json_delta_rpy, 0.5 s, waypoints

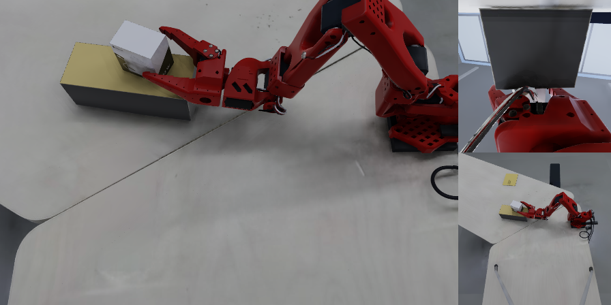R 329 -44 88, 99 -10 13, 10 99 0, 59. Camera 212 262 527, 5 -38 -92, -100 0 -5

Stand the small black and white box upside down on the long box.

{"arm": {"position": {"x": -36.2, "y": 9.9, "z": 17.6}, "rotation": {"roll": 0.5, "pitch": 6.3, "yaw": 1.2}, "grip": 0.65}}
